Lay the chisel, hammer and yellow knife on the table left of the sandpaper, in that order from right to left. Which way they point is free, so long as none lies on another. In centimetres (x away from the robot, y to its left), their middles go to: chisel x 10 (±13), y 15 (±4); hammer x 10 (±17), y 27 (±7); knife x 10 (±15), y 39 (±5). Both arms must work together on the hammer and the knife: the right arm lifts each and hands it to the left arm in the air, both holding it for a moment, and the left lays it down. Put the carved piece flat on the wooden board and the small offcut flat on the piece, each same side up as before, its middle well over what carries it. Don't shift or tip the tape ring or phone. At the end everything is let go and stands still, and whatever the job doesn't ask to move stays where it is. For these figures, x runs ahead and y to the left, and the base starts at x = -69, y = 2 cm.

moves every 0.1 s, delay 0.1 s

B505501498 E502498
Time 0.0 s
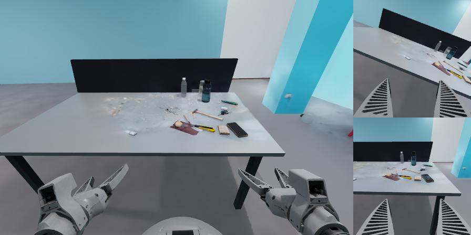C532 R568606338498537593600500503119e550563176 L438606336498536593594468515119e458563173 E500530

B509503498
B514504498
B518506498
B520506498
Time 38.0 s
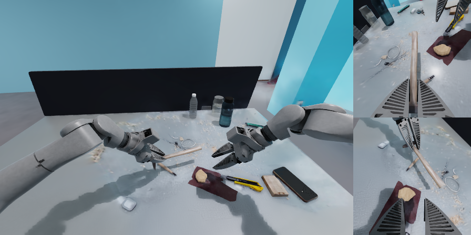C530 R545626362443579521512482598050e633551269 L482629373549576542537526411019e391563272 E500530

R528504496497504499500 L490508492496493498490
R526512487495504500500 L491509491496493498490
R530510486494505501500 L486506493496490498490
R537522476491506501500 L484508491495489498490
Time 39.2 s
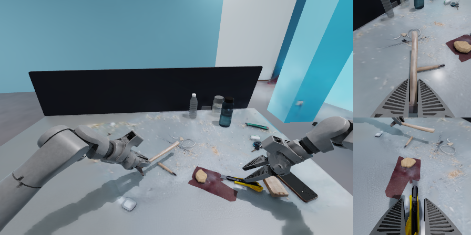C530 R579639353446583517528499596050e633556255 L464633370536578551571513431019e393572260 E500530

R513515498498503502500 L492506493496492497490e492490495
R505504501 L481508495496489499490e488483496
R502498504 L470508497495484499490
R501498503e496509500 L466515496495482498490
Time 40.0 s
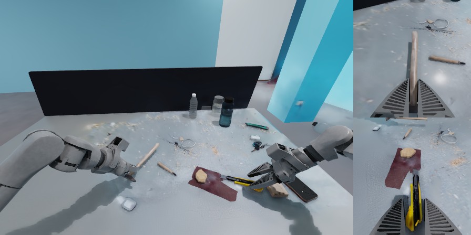C530 R582643352445582516530501595050e630564253 L449640366524581554591501458019e390570254 E500530

R501498502 L498513498
L499514497499499499490e493487499
L499511497e491482501
L496509499499498500490
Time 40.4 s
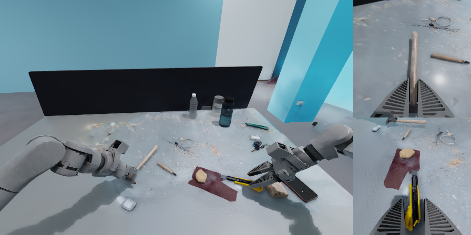C530 R582642352445582517530501595050e630564253 L449644366524581554591500459019e389567253 E500530

L498506499
L501506498e493484504
L502506498e491479505
Re498505499 L496504502
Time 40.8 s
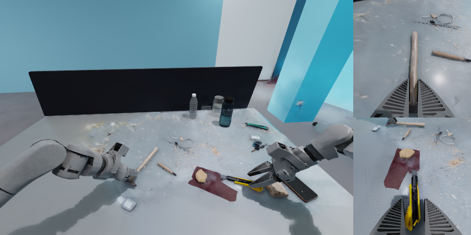C530 R582642352445582517530501595050e630564253 L449647365523581553592500460019e387564253 E500530

Re498505499 L498505501
L500503500
Le497491503
L501502499e497492503
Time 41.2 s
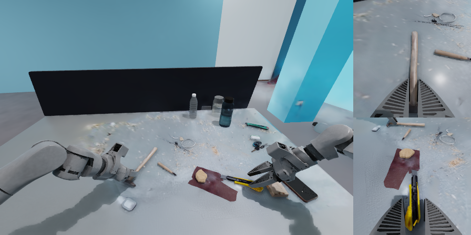C530 R582642352445582517530501595050e630565253 L449648365523581553592500461019e386561254 E500530

hold
hold
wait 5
R497505501
R495509501
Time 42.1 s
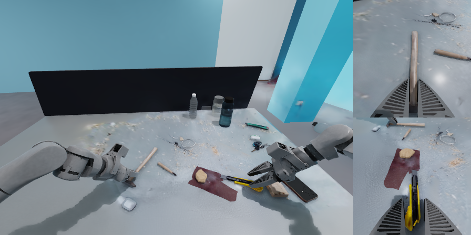C530 R582643353445582517530501595050e630566253 L448648366523581553592500461019e385559255 E500530

R494510501
R495508501
R496506501
R497505500
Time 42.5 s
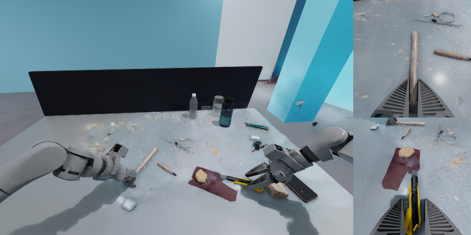C530 R580645353445582517530501595050e629567254 L448648366523581553592500461019e385559255 E500530

R497505500
R497506500
R497506500
R497506500
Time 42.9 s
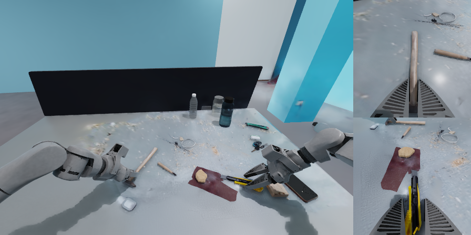C530 R579647354445582517530501595050e628568254 L448648366523581553592500461019e385559255 E500530

R498505499
R499503499
R500503499
R500503499
R500503498
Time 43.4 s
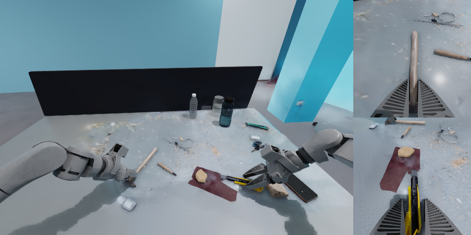C530 R578647354445582517530500595050e628569254 L448648366523581553592500461019e385559255 E500530

R500502498
R500502498
R500502498
R500502498
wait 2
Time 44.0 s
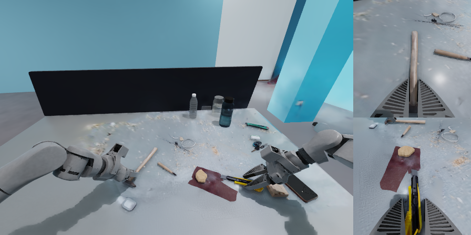C530 R578648353445582517531501595050e628569254 L448648366523581553592500461019e385559255 E500530

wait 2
R500499500500501500495 L500500500500500500527
R500499500500501500495 L500500500500500500527
R500498501500501500489 L500500500500500500523
R500498502501500500489 L500500500500500500505
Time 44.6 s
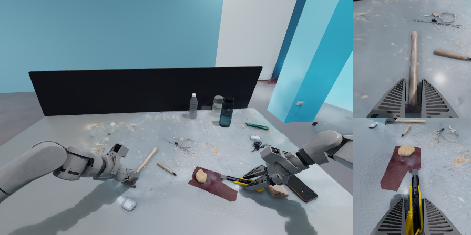C530 R578648353445582517531501595040e628569254 L448648366523581553592500461043e385559255 E500530

R500498502501500500489
R500499501500500500489
R500500500500500500489
R500500500500500500489
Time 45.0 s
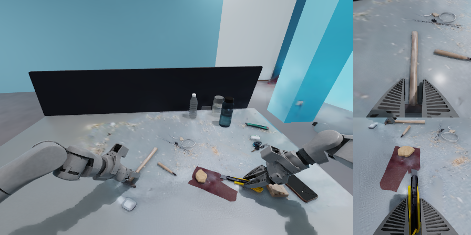C530 R578648354445582517531500595028e628569254 L448648366523581553592500461044e385559255 E500530

R500501499500500500495
R500501499500500500495
R500487500500500500495 L499484495
R500473501500500500505 L497467491500501500500
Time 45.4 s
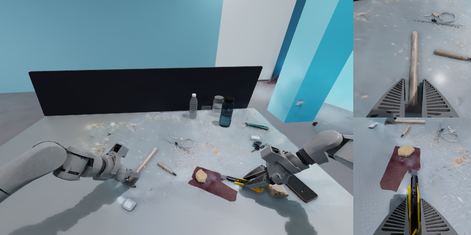C530 R578646354445582518531500595028e629567254 L449645366523581554592499461044e384557254 E500530

R493465501501499499500 L507462490502509503500e490469498
R485462501501498499500 L517462491504515504500e491464504
R475473503502496499500 L521467498505516504511
R470483508504495499500 L520478502505515504511
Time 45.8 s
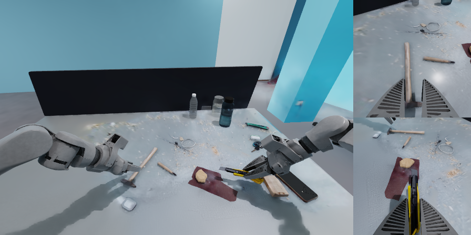C530 R573633355445582518529498596028e630564256 L454631363529580552585504447048e382548255 E500530

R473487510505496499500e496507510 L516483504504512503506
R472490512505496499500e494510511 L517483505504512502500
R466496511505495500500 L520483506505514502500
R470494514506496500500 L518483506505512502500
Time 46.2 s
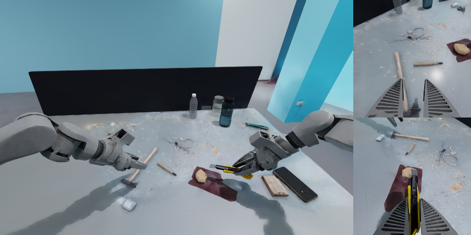C530 R559630358445581519521491597021e628566260 L463625364537578550571510431053e382543259 E500530

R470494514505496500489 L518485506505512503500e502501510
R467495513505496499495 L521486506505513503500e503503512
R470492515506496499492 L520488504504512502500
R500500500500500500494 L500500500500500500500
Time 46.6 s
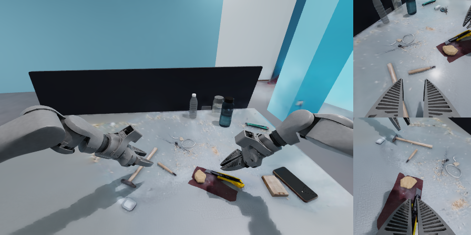C530 R548630361445581521516486598009e626569264 L470622365542578547559515421053e382542262 E500530

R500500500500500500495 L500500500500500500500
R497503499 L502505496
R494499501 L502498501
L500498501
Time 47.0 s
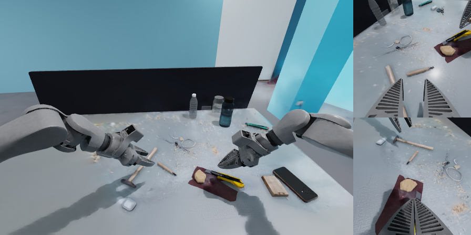C530 R548630361445581521516486598000e626570265 L470622365542578547560515421053e382542263 E500530

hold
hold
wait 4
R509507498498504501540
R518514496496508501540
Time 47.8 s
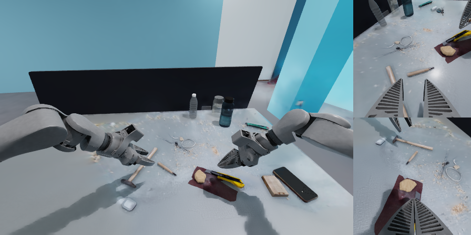C530 R549630361445580521518486597015e626570264 L470622365542578547559516421053e382542263 E500530

R523519493494510501535
R521519492494509501516
R519516494495507501507
R512510496497504501500
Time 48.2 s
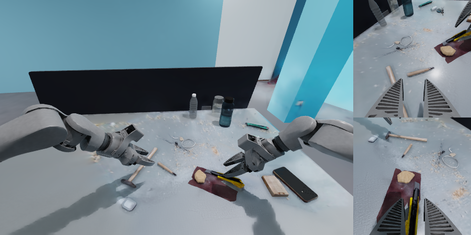C530 R557637360446581522530493595049e626570261 L470622365542578547559516421053e382542263 E500530

R509507497497504501500
R509506498497504501500
R510506498498504501500
R508505498498504501500e497506495
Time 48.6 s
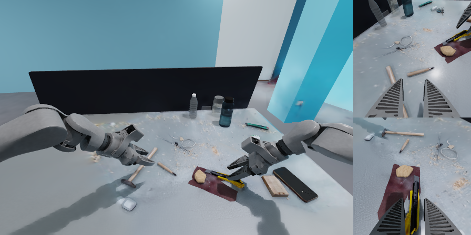C530 R561639359447582523535497594049e626571259 L470622365542578547559516421053e382542263 E500530

R505505497498503501500e496507496
R504504498
R505504498499502500500
R505503499499502500500
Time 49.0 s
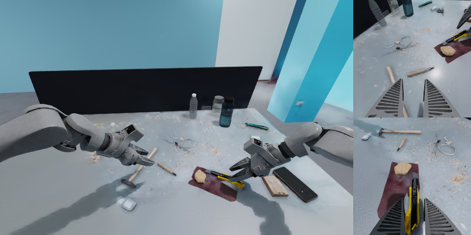C530 R562641358447582523538499593049e626572258 L470622365542578547559516421053e382542263 E500530

R505503499499502500500
R505502499
R503500500
hold
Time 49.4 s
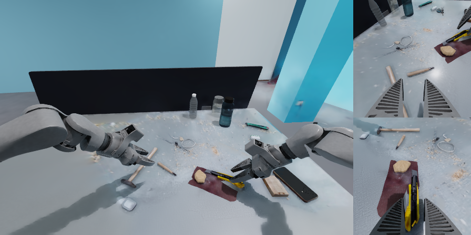C530 R564642358448582523539500592049e626572257 L470622365542578547559516421053e382542263 E500530

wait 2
R497503501500502501500
R495507502
R494509501
R495508501499501500500
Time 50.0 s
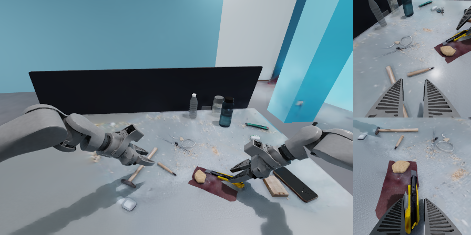C530 R562645358447582523541500591049e625574257 L470622365542578547559516421053e382542263 E500530

R496505502
R498503502
R498503501
R498504501500501500500
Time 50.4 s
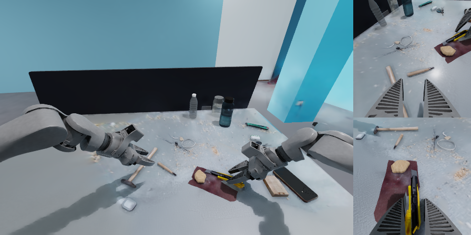C530 R561646359448582523541500591049e624575257 L470622365542578547559516421053e382542263 E500530

R497505501
R496506500
R498503500
hold
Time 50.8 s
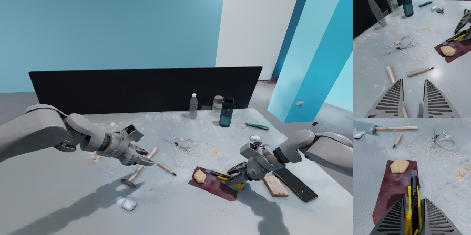C530 R560648359448582524542501591049e623576258 L470622365542578547559516421053e382542263 E500530

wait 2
R500501500500501500495
R500501500500501500495
R500500500500500500489
R500500500500500500489
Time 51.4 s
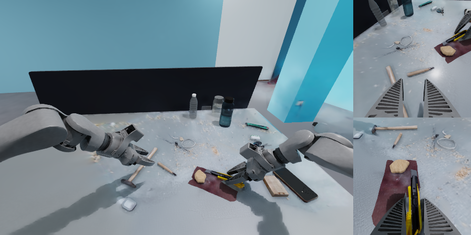C530 R560648359448582524543501590040e623576257 L470622365542578547559516421053e382542263 E500530

R500500500500500500489
R500499500500500500489
R500500500500500500489
R500500500500500500489
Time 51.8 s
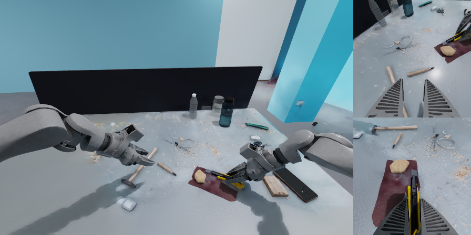C530 R560648359448582524543501590028e623576257 L470622365542578547559516421053e382542263 E500530

R500500500500500500495
R500500500500500500495
R500485500500500500495 L509499502502506501500
R499470500500500500505 L518497504504512502500
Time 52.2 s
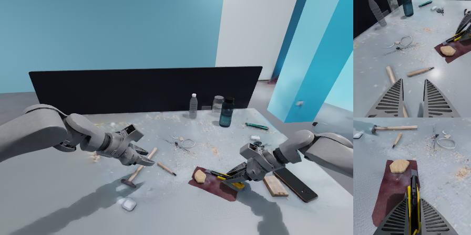C530 R560646359448582524543501590028e623575258 L471624364543578546557516419053e382542264 E500530

R499475500 L516491506504509501500
R491478503502497499500 L514490507504507500500
R482474506504495499500 L517494505504509501500e503509508
R478470506504494499500 L518493505504510501500e504510510
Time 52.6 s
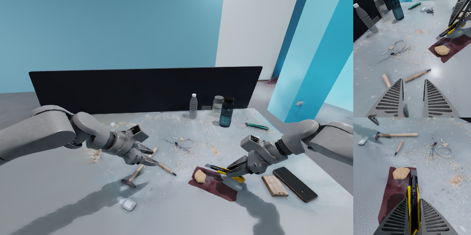C530 R557635361448582525540498592028e624573261 L476622366547577544545522413053e383542268 E500530

R473480508505493499500 L519494504503510500500
R467488511507492499500 L518494505504510500500
R464490513508491499500 L517492507504510501500
R476491510505494500500 L511494505503506500500
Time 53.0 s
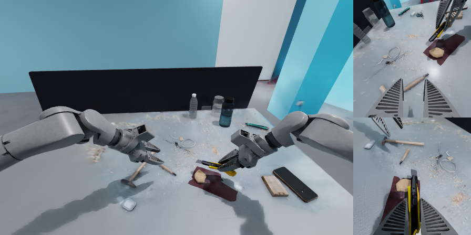C530 R545631363447581525530490595028e623573266 L483622366551577539531526409053e384544272 E500530

R476492511505494500500 L512492506503506500500
R469496511506492499500 L514495504503509501500e505507510
R462494513508490499500 L517493506504510501500e506508512
R475492510506494500500 L513495503503506500500
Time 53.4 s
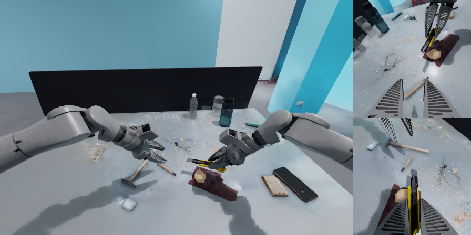C530 R534630366446580525520483597028e619576272 L488620368554576536521530407053e386546275 E500530

R474493509505494500500 L513495504503507500500
R468497510506492499500 L515496504503509501500
R465494512507491499500 L516493505503509501500
R476493510505494500500 L512493505503506500500
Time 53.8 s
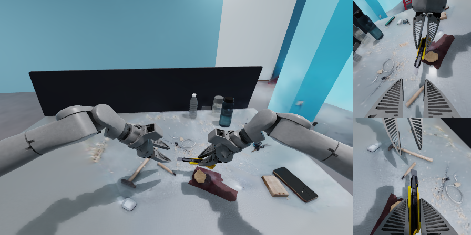C530 R523629369444579526510475596028e615578277 L493620369556576533510533406053e387547279 E500530

R479494508504495500500 L506495504502503500500
R480497506504495499500 L502498501
R481496505504495500500 L501498501
R484497504503496500500
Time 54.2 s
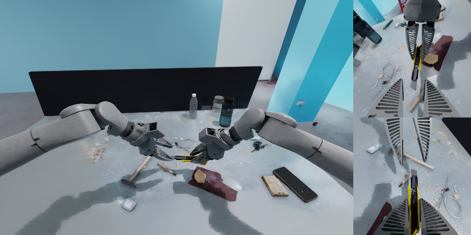C530 R516628372443578527504470595028e611579282 L494619370557575532507534406053e388547280 E500530

R487499503502497500500
R489498503502497500500
R492499502501497500500
R493499501
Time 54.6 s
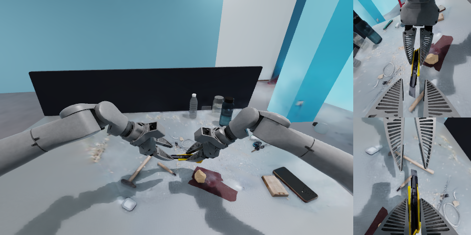C530 R512628373442577526500468595028e609580284 L494618370557575532507535406053e388547280 E500530

R493499501501498499500
R493500501
R493499502501498500500
R495500501
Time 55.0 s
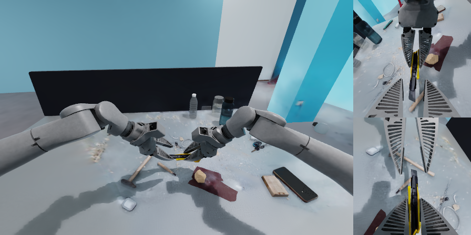C530 R510627374442577526498467594028e608580285 L494618370557575532507535406053e388547280 E500530

R497500499
R498501499
R498501499
R498501499e503497500
Re503497500
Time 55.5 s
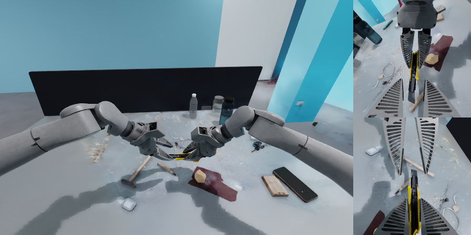C530 R509628373442577525497467594028e608580286 L494618370557575532507535406053e388547280 E500530

hold
hold
hold
L506508503
L510514505
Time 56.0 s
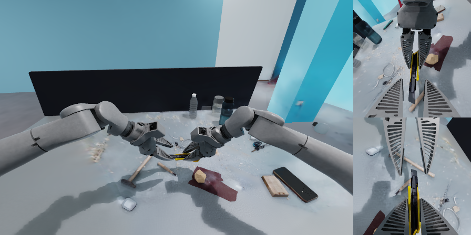C530 R509627374442577526497467594028e608579286 L495621370557576532507534406053e389548281 E500530

L509509505
L508507505
L508508505
L507507504
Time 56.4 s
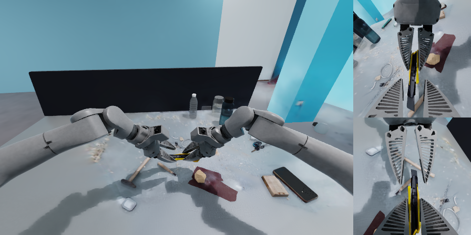C530 R509627374442577526497467594028e608579286 L498624372557576532507534406053e391551284 E500530

L506505504
L505505503
L504504503500499499500
L503503503
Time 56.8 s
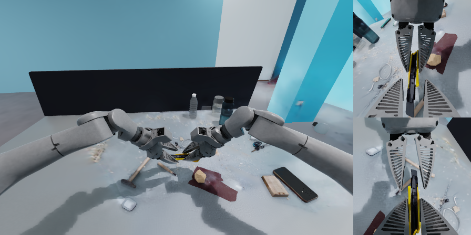C530 R509627374442577526497467594028e608579286 L500626373557575532508535406053e393553285 E500530

L503505501
L504506501
L503504501
L501502501500500500460
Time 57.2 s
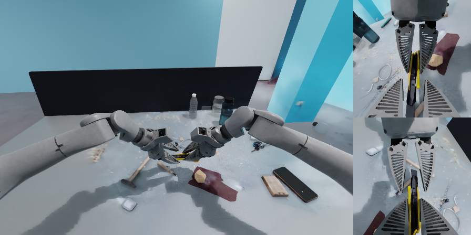C530 R509627374442577526497467594028e608579286 L502628373558575532508534406053e393554286 E500530

L500501501500500500460
L500500501500500500467
L500499501500500500475
L500499501500500500475
